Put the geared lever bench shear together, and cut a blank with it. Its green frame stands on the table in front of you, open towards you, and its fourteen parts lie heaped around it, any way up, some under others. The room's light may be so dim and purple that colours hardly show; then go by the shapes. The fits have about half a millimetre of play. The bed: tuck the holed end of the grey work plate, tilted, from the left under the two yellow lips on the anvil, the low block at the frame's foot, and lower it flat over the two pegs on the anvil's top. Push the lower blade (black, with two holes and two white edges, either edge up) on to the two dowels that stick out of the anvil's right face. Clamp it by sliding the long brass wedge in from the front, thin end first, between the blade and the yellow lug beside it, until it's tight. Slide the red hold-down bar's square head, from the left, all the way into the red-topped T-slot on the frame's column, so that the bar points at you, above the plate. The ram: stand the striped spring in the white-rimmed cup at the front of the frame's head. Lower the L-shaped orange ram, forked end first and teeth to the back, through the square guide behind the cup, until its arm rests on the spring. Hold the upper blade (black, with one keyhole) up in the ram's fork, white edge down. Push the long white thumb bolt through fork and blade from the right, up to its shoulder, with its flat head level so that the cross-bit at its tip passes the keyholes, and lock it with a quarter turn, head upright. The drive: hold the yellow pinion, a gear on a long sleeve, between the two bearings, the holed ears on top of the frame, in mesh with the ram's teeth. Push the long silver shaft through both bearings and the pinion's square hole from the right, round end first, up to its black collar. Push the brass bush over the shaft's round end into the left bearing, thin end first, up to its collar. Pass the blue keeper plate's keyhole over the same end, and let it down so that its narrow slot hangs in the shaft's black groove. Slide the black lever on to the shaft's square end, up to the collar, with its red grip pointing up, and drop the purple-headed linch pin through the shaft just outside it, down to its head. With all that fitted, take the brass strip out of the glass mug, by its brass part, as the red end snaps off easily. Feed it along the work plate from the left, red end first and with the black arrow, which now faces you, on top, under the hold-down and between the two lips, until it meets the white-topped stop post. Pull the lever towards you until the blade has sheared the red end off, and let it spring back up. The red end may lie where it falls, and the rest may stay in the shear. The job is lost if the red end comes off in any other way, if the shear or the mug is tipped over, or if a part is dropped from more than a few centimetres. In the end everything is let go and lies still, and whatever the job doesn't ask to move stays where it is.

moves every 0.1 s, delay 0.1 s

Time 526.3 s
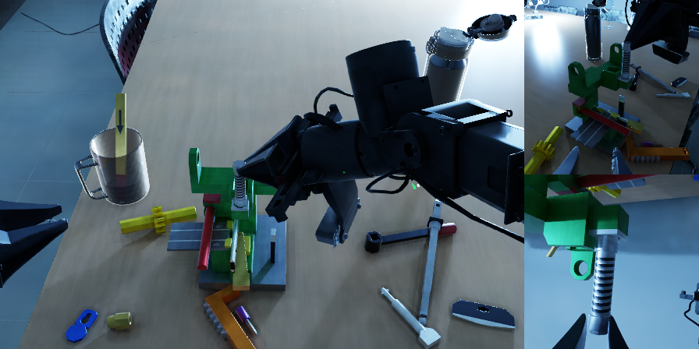C541 R495601367421549538458502409012 L450602351586511551550505414021

R500505500
R499508499
R499508499
R500506500
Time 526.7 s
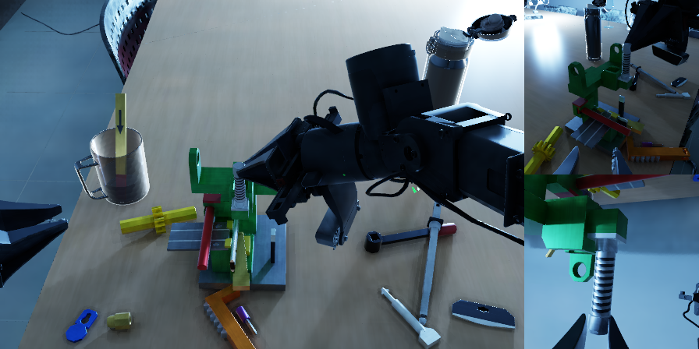C541 R495602367421548537458502409012 L450602351586511551550505414021

R500504500
R500504500
R500504500
R500504500
R500504500
R500503500
R500502500
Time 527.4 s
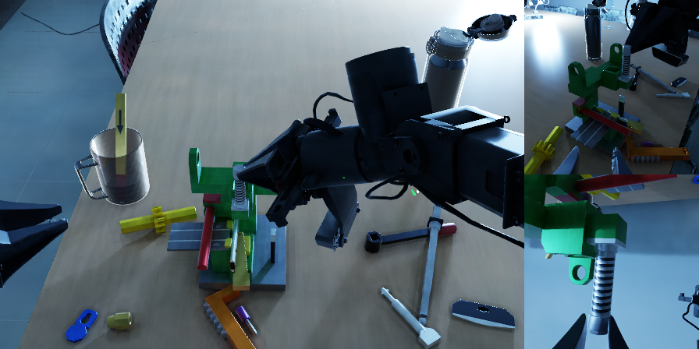C541 R495602367421548537458502409012 L450602351586511551550505414021

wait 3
R500499500
R500499500500500500514
R500499500500500500509
R500499500500500500506
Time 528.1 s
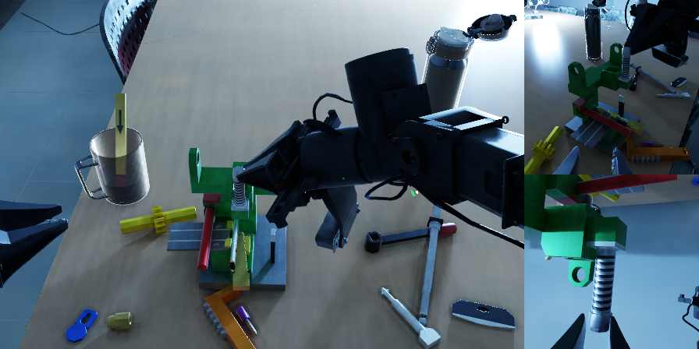C541 R495603367421549537458502409022 L450602351586511551550505414021

hold
hold
hold
R507495497 L506504498498496501500
R513492495 L512508496496491501500
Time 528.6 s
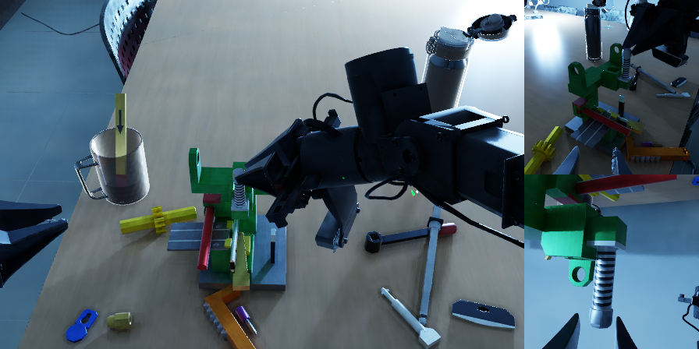C541 R495602367421549537459502409021 L451602351585511551551505414021

R518487490501499500500 L518512495493485501500
R520487488502498499500 L519514497492481501500
R511491488506493496500 L519515498491479501512
R500495489510488493500 L518516498490478500512
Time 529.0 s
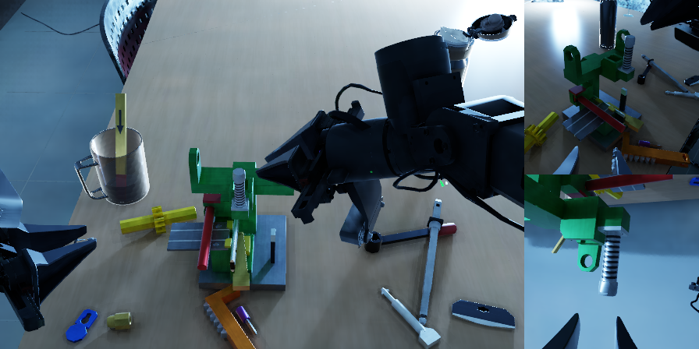C541 R501598364421549537460506408021 L459608347573519565566499425025

R495496489512486491500 L517516498490478500507
R494496490513485491500 L517516498490477501500
R495498490513485491500 L516517498490477501500
R495498490513485491500 L516518498490477501500
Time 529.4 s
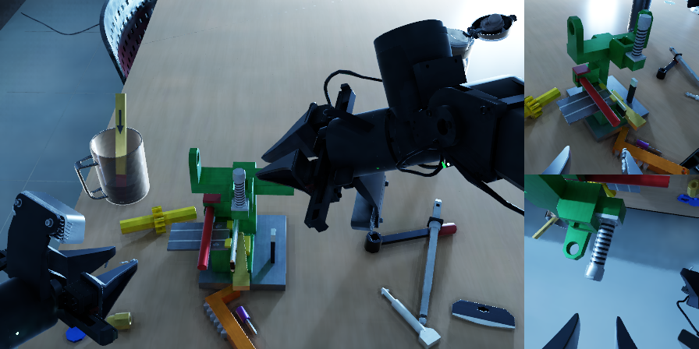C541 R500596361421553532478525406021 L467615345555530578583493445032

R494498490513485491500 L516516498490478501500
R494497490513485491500 L517515497491478500500
R495498491513485490500 L517516496490478501500
R496498491513486490500 L516516495490477501500
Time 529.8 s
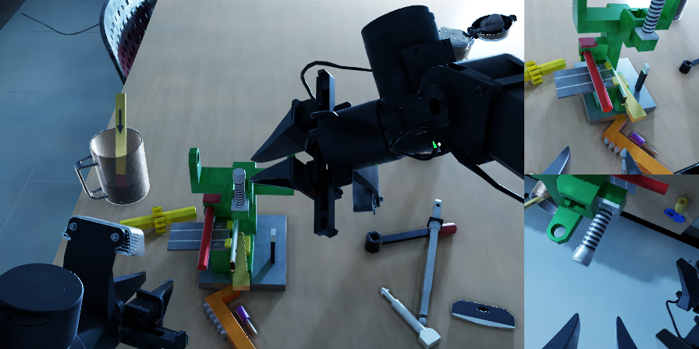C541 R498594358422557526499541409021 L476621343534541585594490467032

R496499491513486490500 L516516495491477501500
R496499491513486490500 L515518494491477501500
R496499492514485490500 L515518493491477502500
R496499492514485490500 L514517493491478502500
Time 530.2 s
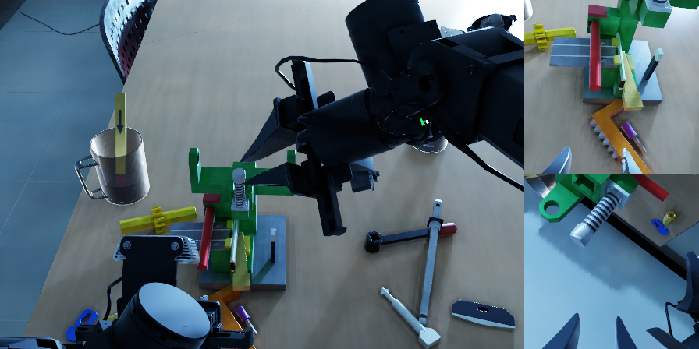C541 R496593355425562522521554419021 L484627341511552585599490493032

R496499492513486491500 L514518492491478502500
R496498491513486491500 L513518492491478503500
R496498491513486490500 L513517490491478503500
R496498492514486490500 L512516490491478504500
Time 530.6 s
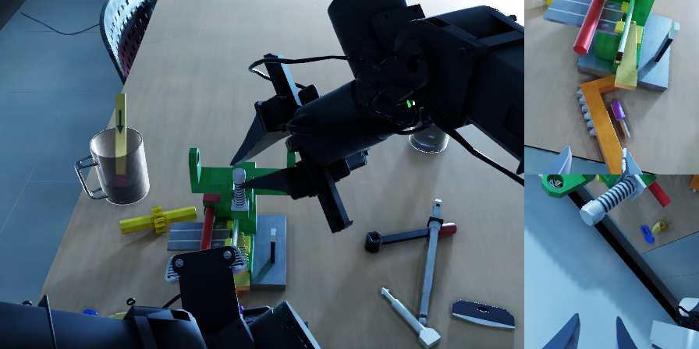C541 R494591352428567520541563434021 L493634338490563577598492519032

R497499492513486491500 L510515491492479504500
R498499494511488492500 L507514491493482504500
R498500495509491493500 L505510492495486504500
R498500495508491493500 L504507493496489503500
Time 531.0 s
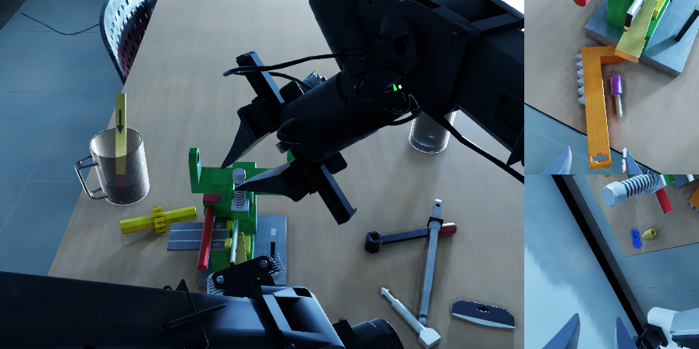C541 R493590350432571520556567451021 L498639336472569567591497541032

R498499495508491493500 L503505494496491503500
R498499495508491494500 L501504495497493503500
R499501496505494496500 L499503495498495504500
R498500496506493495500 L497500497499498503500
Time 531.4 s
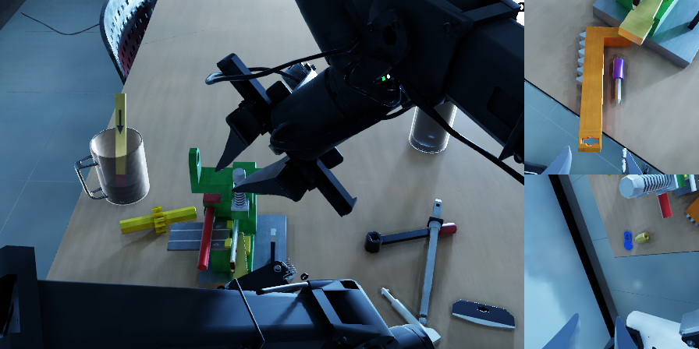C541 R492589348435574519565567463021 L501642335466571561587499550032

R497499495509491494500 L496499498
R497499495509491494500 L496498499
R498499496508492494500 L496498499
R499498496507492494500 L496498499
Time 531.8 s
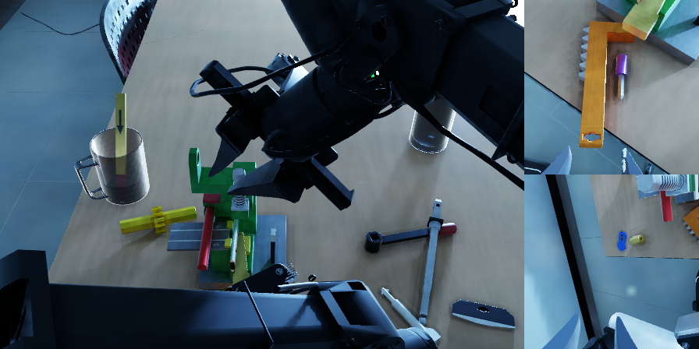C541 R491588347438576521572565477021 L501642334465572560587500550032

R499500497504495496500 L497498499
R500502498502498498500 L498497500
R501502500 L499497500
L500498501
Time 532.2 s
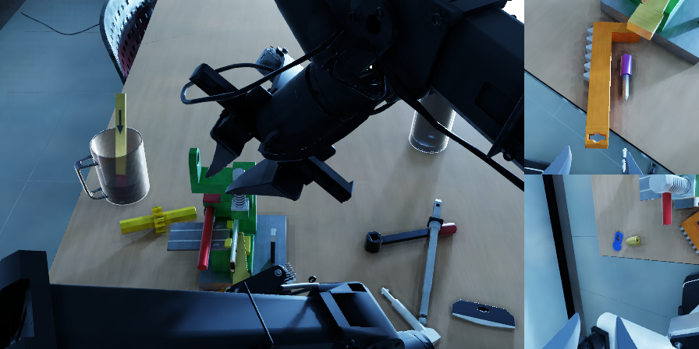C541 R491588346440577521575563482021 L500642334464571560587501550032

hold
hold
hold
L496506506500499500500
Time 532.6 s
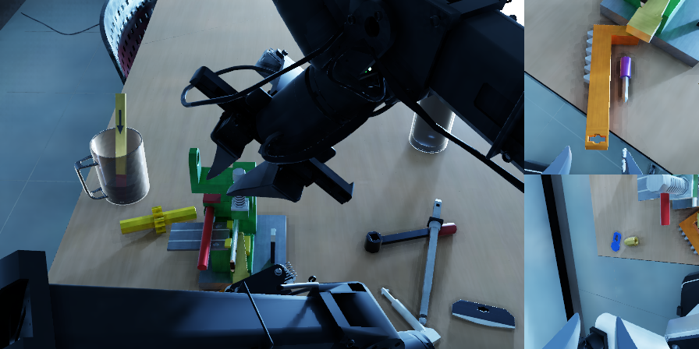C541 R491589346440577521576563483021 L500642334464571561587501550032

L492512510500498500500
L493512510
L495510510
L497509508501500499500
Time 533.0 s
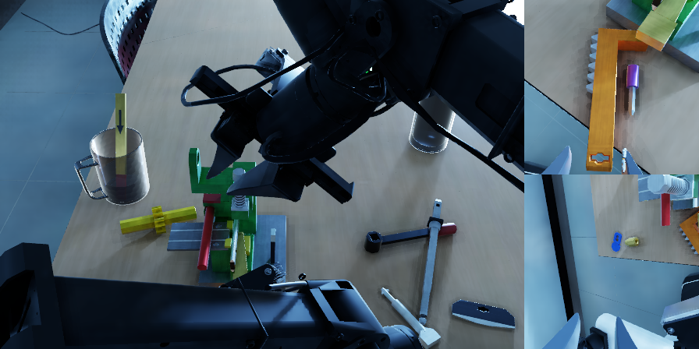C541 R491589346440577521576563483021 L497645337463571560585501552032

L496509508
L497507508
L499504505
L499503505
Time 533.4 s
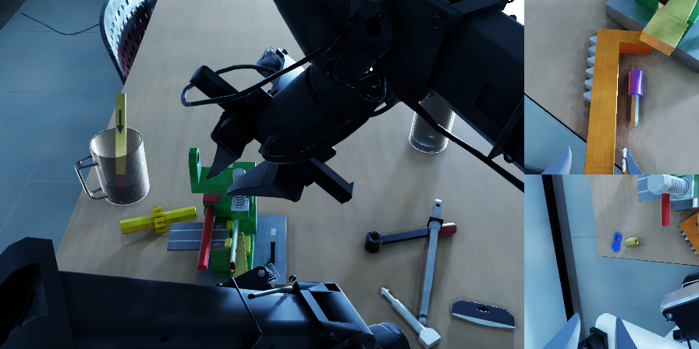C541 R491589346440577521576563483021 L496648339463571560585500552032

L498504505
L497506506
L498506506
L499503504
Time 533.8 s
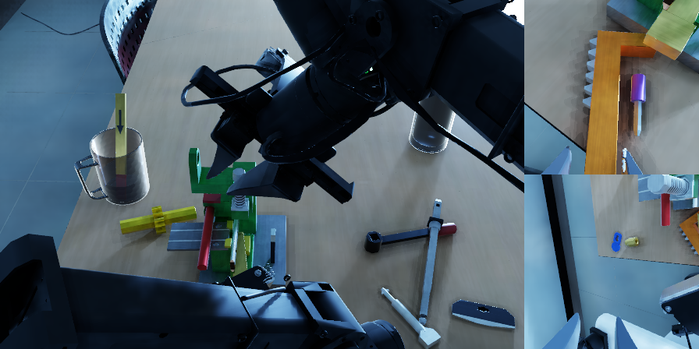C541 R491589346440577521576563483021 L495649340462571560585501552032

L500502503
L500501502500500500469
L500501502500500500469
L500501502500500500482
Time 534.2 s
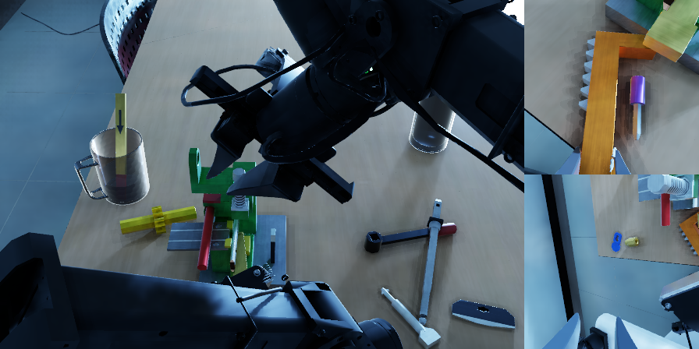C541 R491589346440577521576563483021 L495650340463570560585500552018

L501501501500500499483
L500501501499500500483
L500501500499500500483
hold
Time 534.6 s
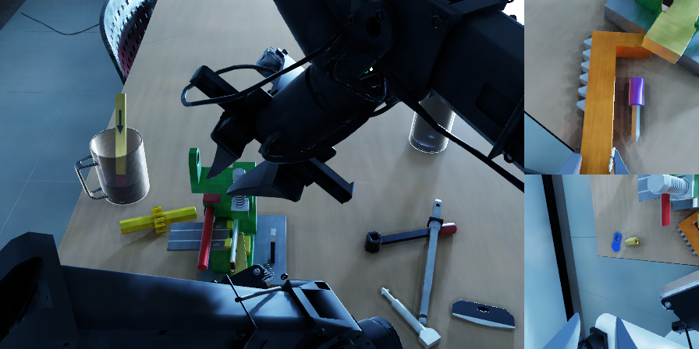C541 R491589346440577521576563483021 L495650341463571560585500552018

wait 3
R500501500501498500500 L495489500
R500501501502497499500 L489478500
R500500501503496499500 L483471500
R500500500503495499500 L479472501500500499490
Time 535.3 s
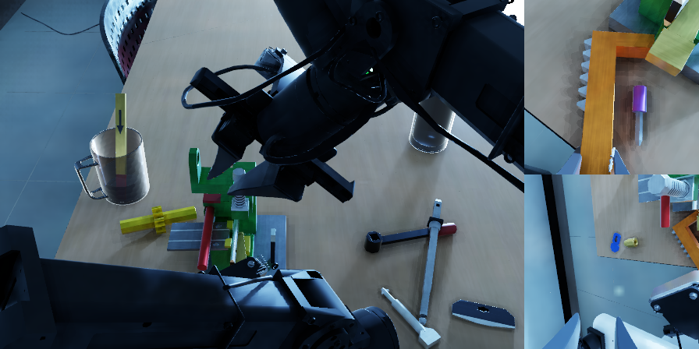C541 R491589347440577521576563487021 L492644341464572560585499553018

R500501500503495499500 L475482501499500498490
R500500500503495499500 L474490501498501496490
R499500500504495499500 L473493501497502493490
R499500500504494499500 L473492501497502492490
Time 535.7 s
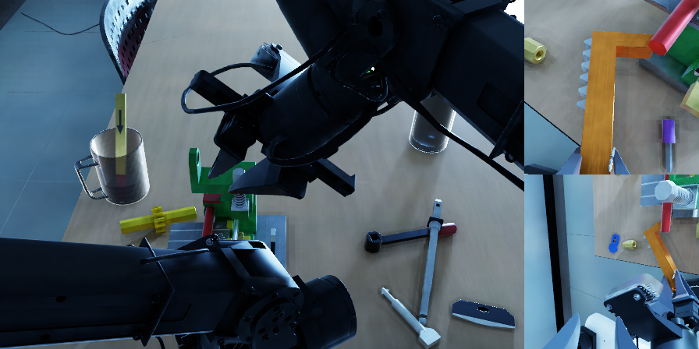C541 R491589347440577521578562493021 L482639341465574557585499553018

R499500500503495499509 L471490502497503490490
R499500499503495499509 L469490502496503488490
R499501499502496499505 L479492501497503491490
L480491501498505490490
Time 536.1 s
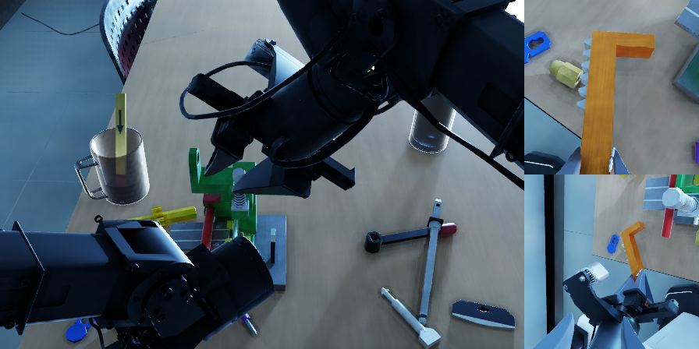C541 R491588347440577522579561501029 L469635341477581553585490552018

L475491500498506488490
L474488502498505488490
L477487503500508486490
L475487501500510484490
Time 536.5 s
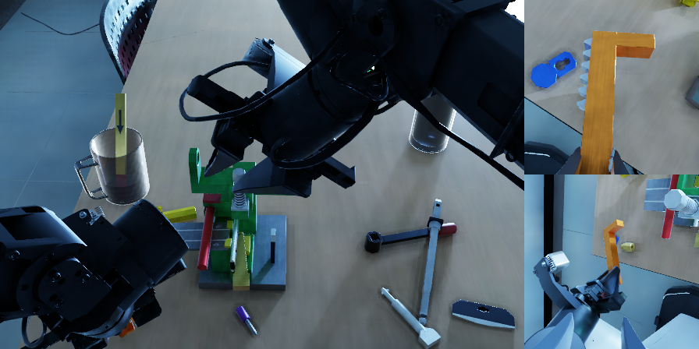C541 R491588347440577522579561502029 L459633341490585551586481548018

L482488502501508488490
L487487503503510487490
L486486501503513484490
L486481502506514482490
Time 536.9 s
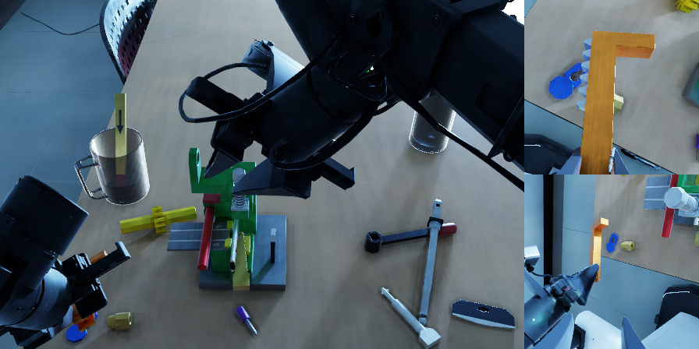C541 R491589347440577521579561502029 L450629341509586551585467540018

L493480503509516482490
L499481502511516483490
L503480502512516484490
L509479503514517485490
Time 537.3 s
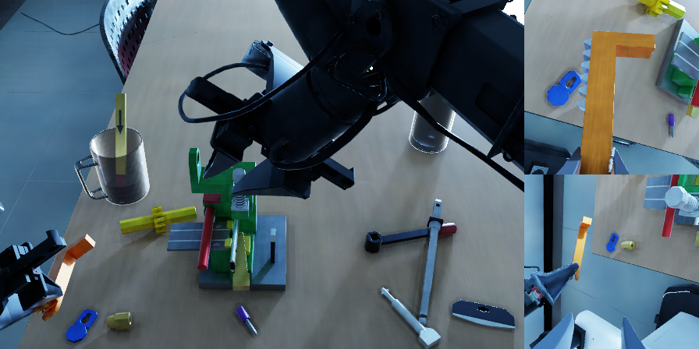C541 R491589347440577521579561502029 L445622341537575554580445522018

L513479502516517486490
L517478502517516487490
L519477502518515487490
L523477502520515488490
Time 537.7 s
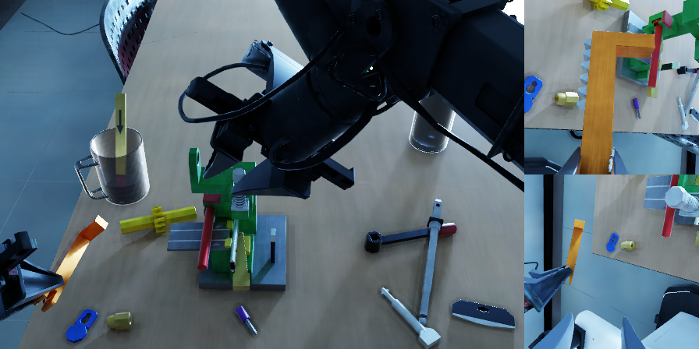C541 R491589347440577521579561502029 L448618341554562557574433502018

L526477501521515489490
L529476501522514490490
L531476500522513490490
L533476500523512491490
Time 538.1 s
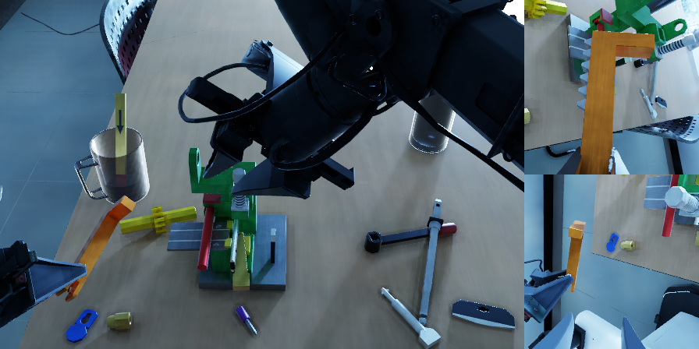C541 R491589347440577521579561502029 L457612341570540559563427474018

L535475500523512492490
L533477500522510493490
L530478500520508494490
L526481500517506495490
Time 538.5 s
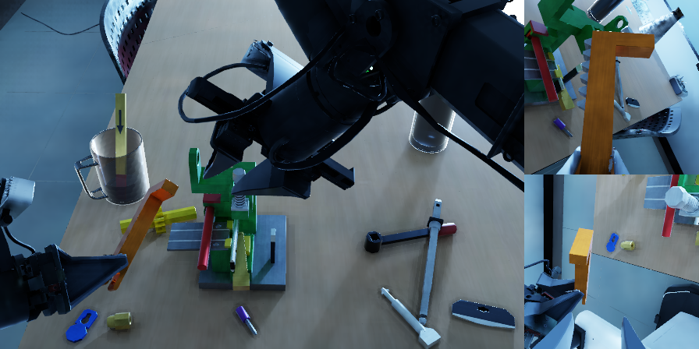C541 R491589347440577521579561502029 L469607340579521557554432450018

L523483500515505496490
L514487500510503497490
L512488500509503498490
L512490499508503498490
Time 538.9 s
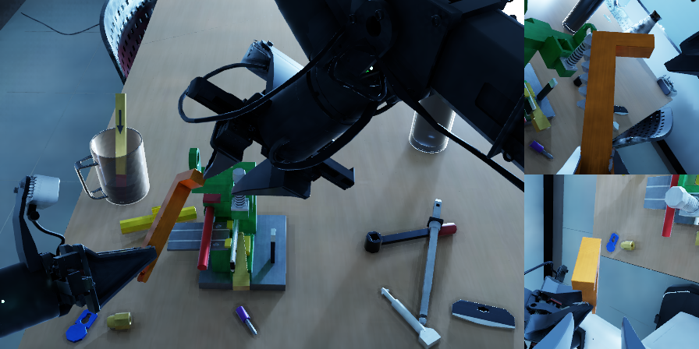C541 R491589347440577521579561502029 L475604340582514556551436442018

L513489499508503498490
L510488499508502497490
L509489500507502497490
L509489499507502498490
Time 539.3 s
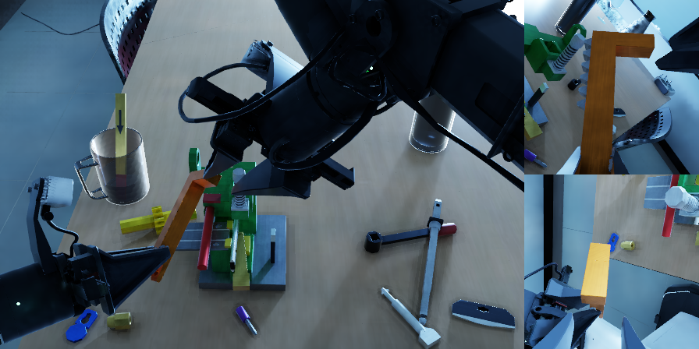C541 R491589347440577521579561502029 L478604340583511555549438439018

L510490499507502498490
L510489499507503498490
L508488499507502498490
L506488499506502498490
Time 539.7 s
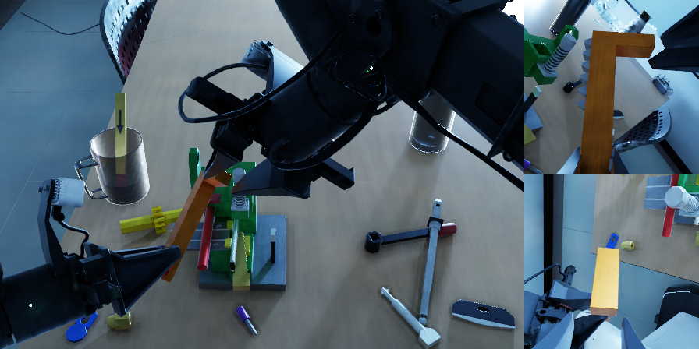C541 R491589347440577521579561502029 L481603340583509554549441436018

L504490499505502498490
L503491500504501498490
L503491499504502497490
L502491499504502497490
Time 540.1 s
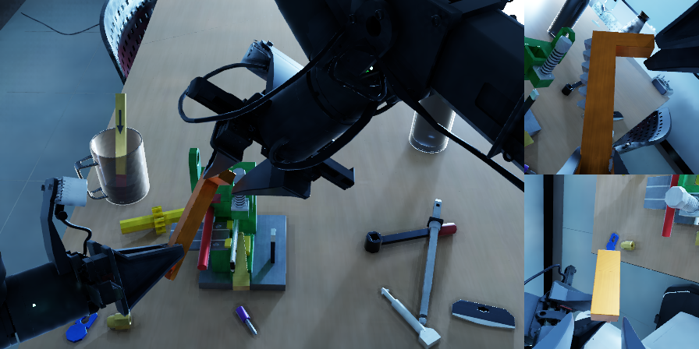C541 R491589347440577521579561502029 L481603340583509555549441435018

L502491499504502498490
L502493498502501498490
L501496499
L501497499
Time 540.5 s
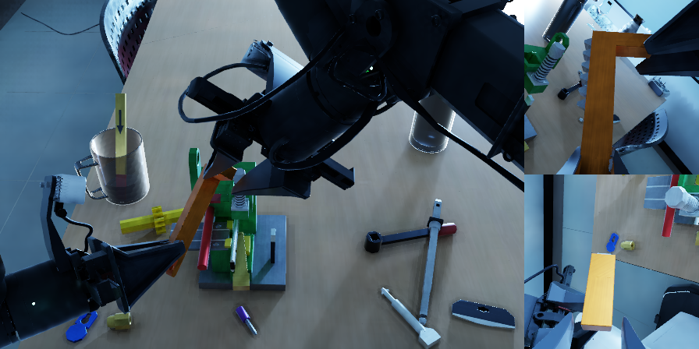C541 R491589347440577521579561502029 L482601340584506554547442433018

hold
hold
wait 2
R495506502
R491510503
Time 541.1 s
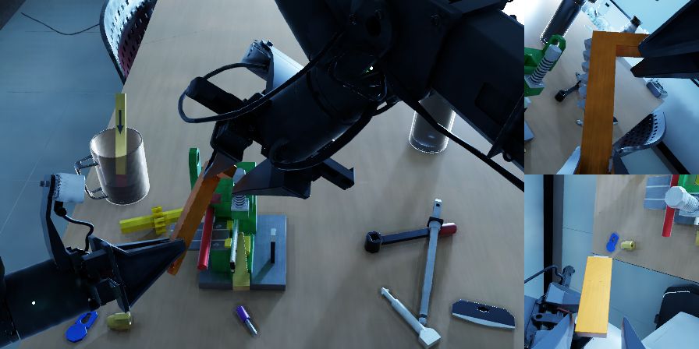C541 R491589347440577521579561502029 L482601340584505553546442433018

R489513504
R491511504
R494507504
R496506503
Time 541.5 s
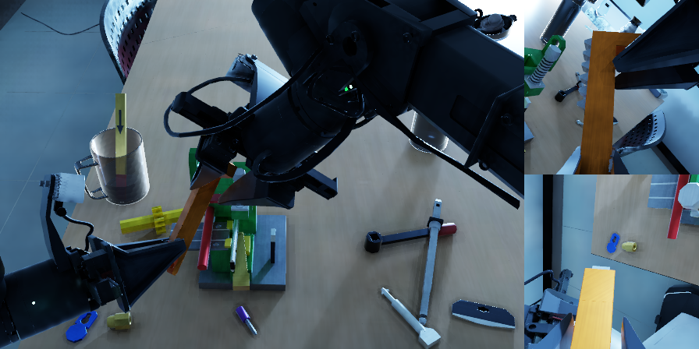C541 R487593347440577520579561502029 L482601340584505554546442433018

R496507503
R496507504
R495507504
R496507504
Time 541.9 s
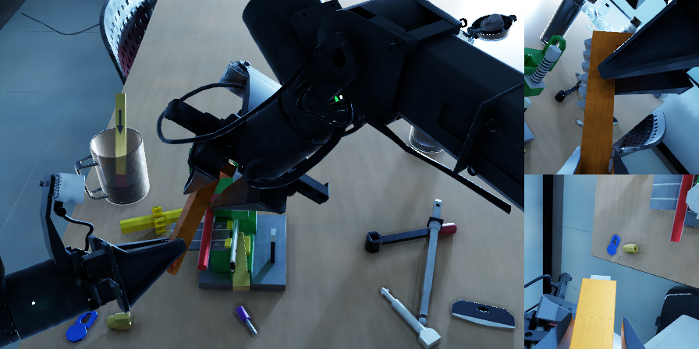C541 R486595348440577520579561502029 L482601340584505554546442433018

R497505503500502499471
R499502502500502499471
R501501502500501499484
R501501502500501500485
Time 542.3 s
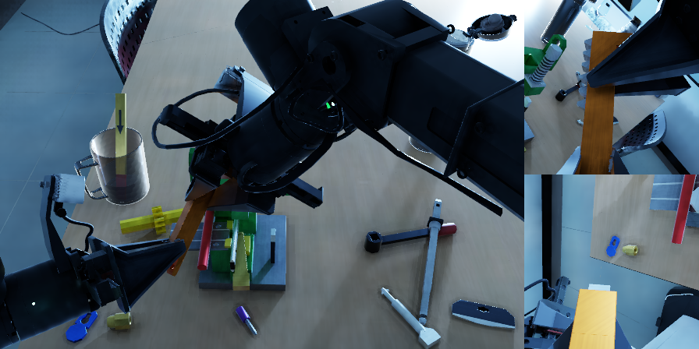C541 R485596348440577520579561502016 L482601340584505554546442433018

R501501502500501500485
R501501502
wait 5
L500499500501501500514
L500499500501501500512
L500499500501501500510
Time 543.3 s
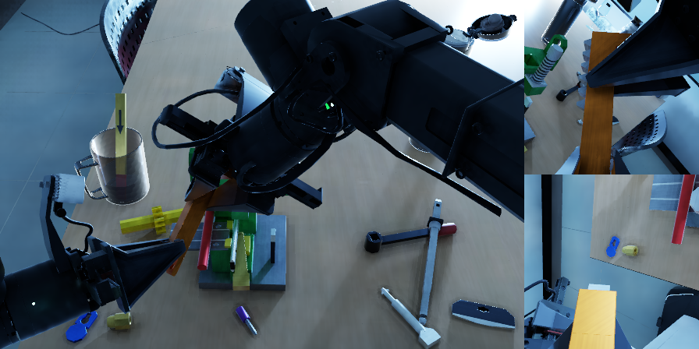C541 R485597349440578520579561501016 L482601340584505554546442433024

R499498499 L500502501
R499498499 L500502501
R499498499 L500502501
R499498499 L494502497
R499499498 L487502493
L479502486
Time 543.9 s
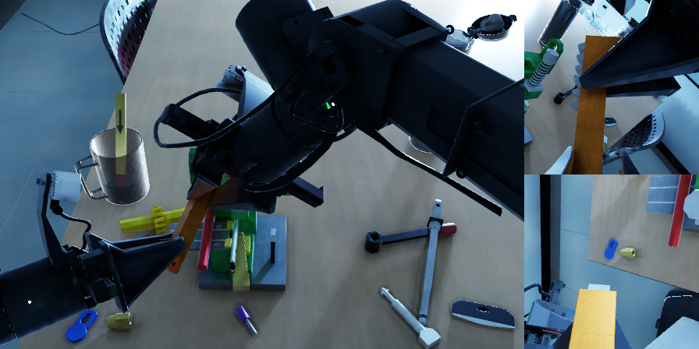C541 R485596349441578521579561501016 L480599339585503553545443431029

L474503483
L478505492501500504500
L483507502505501506500
R501502501504501497490 L482509510509502509500
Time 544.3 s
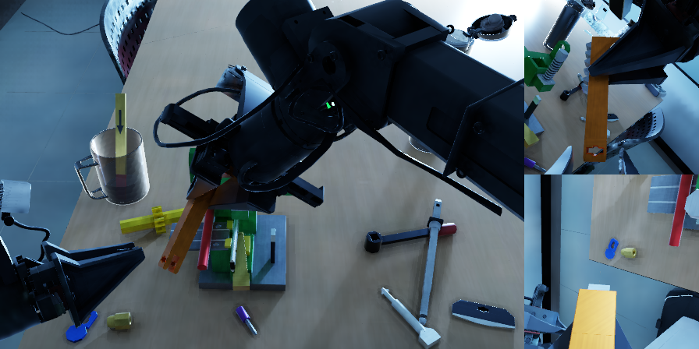C541 R485596349440578521579561501016 L472599336584503554547446430029

R502503504509502494490 L480506513512502511500
R503502499515503491490 L478503514515503513500
R504500493518504490490 L477504514516503513500
R504498481519505489490 L477506514516504513500
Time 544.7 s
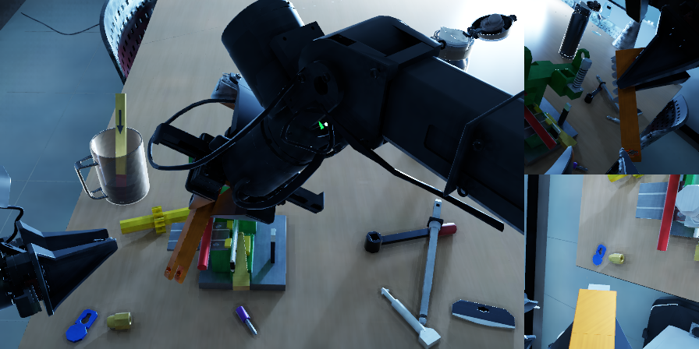C541 R486599347448580529584553505016 L464600341585506553551465422029

R505496476520506489490 L478506514516504513500
R507494472520508489490 L478505514516504513500
R508493473520509489490 L477506514516503513500
R509491479519510489490 L481505511513503511500
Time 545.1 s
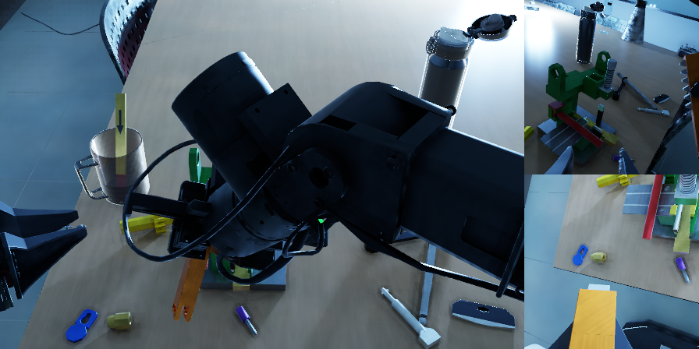C541 R487598334463577552593536513016 L454601349585509551552494415029

R510490485518510489490 L485505509510503510500
R513489501518511488490 L492504504505502506500
R515488514518511487490 L498504500
R514488530516511489490 L500503498
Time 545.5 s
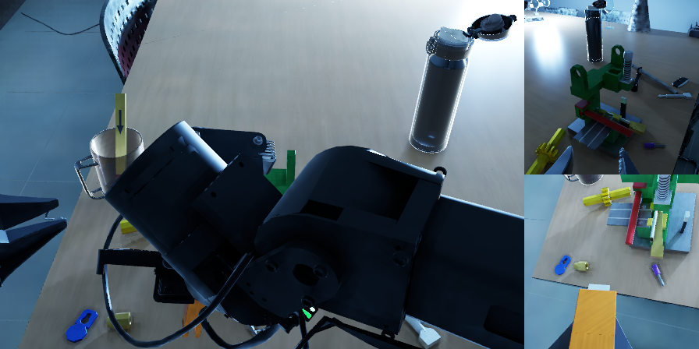C541 R489595330476570567597522511016 L450601351586511551550507414029

R511489539514509491490 L500503499
R509488542512507492490 L500502499
R508488543511506493490 L501502499
R507489543509506494490 L500502499
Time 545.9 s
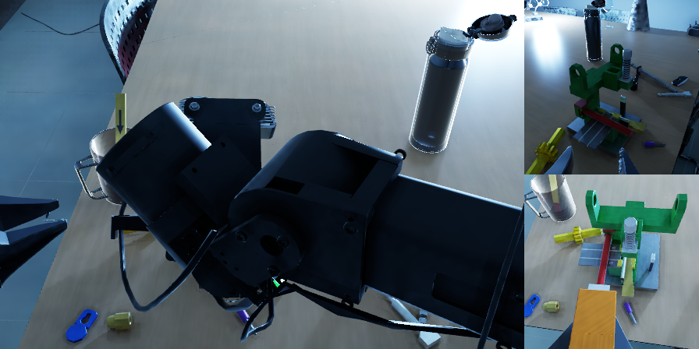C541 R492592345491561578599510504016 L450602351586511550550507414029

R506490542508505495490
R507490542508505495490
R506490542508505496490
R505492530506504497490
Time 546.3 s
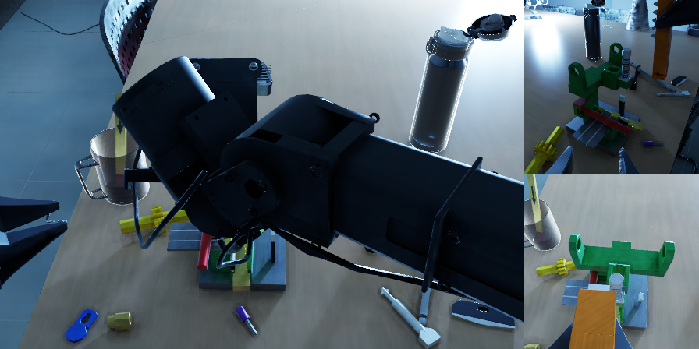C541 R493591359497556583600505501016 L450602351586512550550506413029

R505493526505503497490
R505492526505503497490
R504493521504503498490
R504495518503503498490
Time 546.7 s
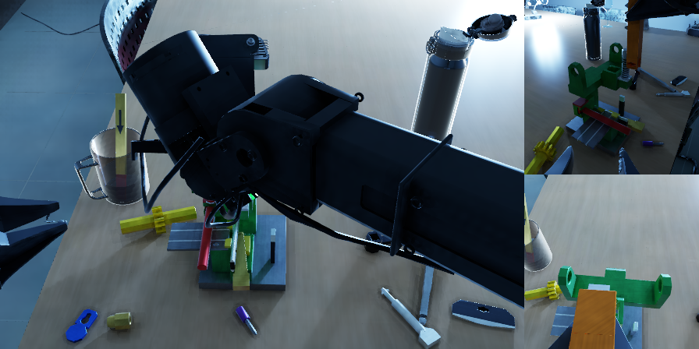C541 R494590367499554584600502500016 L450602351586512550550506413029

R505494519504503499490
R505494522505504500490
R506493522505505501490
R506496520505505501490
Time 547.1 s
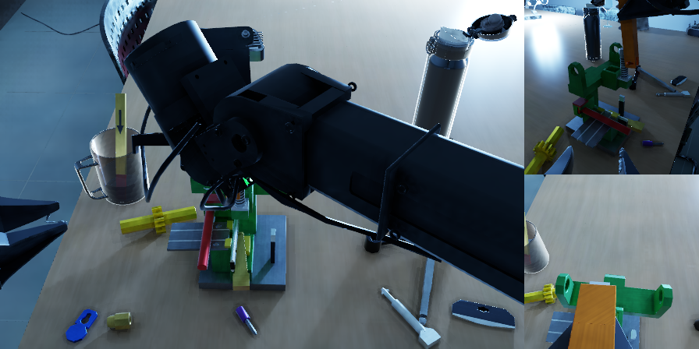C541 R493590370499555584600500501016 L450602351586512550550506413029

R507499517505505500490
R507502516505505500490
R507504516505505501490
R508506515504505500490
